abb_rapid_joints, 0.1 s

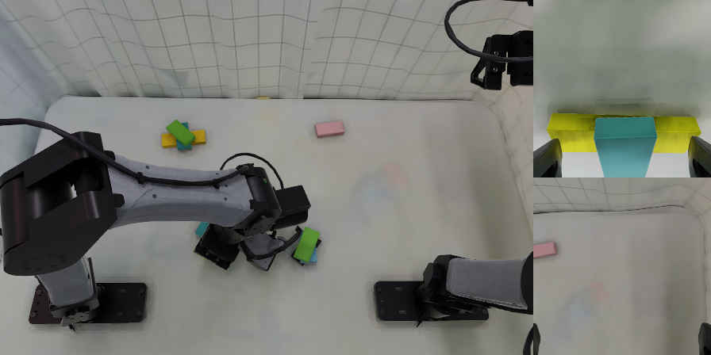R joints -13 77 99 -85 -6 -10, 271 -359 320, 46 -1 -89, -3 -100 -1, 98. L joints -71 107 64 -62 -14 44, 124 80 32, 14 31 -94, -90 44 1, 77. Camera -91 4 738, 43 -2 -90, -1 -100 2
T_ROB_R: MoveAbsJ [-13.5,76.9,98.8,-84.8,-5.8,-10.3], vmax, fine, tool0;
T_ROB_R: g_MoveTo 98.2;
T_ROB_L: MoveAbsJ [-70.7,107.0,64.3,-61.9,-13.9,43.8], vmax, fine, tool0;
T_ROB_L: g_MoveTo 76.9;

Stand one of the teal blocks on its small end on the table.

T_ROB_L: MoveAbsJ [-70.7,107.0,64.2,-61.9,-14.0,43.8], vmax, fine, tool0;
T_ROB_L: g_MoveTo 73.9;
